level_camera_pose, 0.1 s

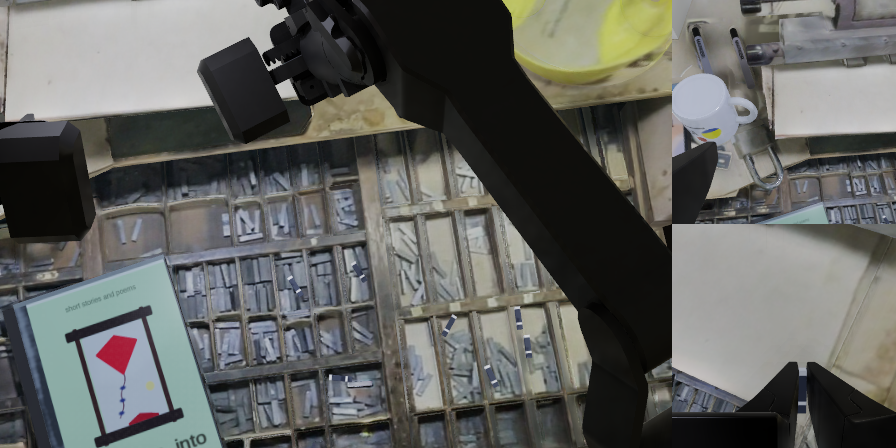R -13 640 363, -24 87 43, 87 -1 49, 3. L -225 521 240, -2 65 76, 100 -2 4, 86. Camera 797, 0 94 33, 100 0 0
R497660341476587543587499549003 L444630310498565576600498504086

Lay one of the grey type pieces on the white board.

R496660345476587543587500550000
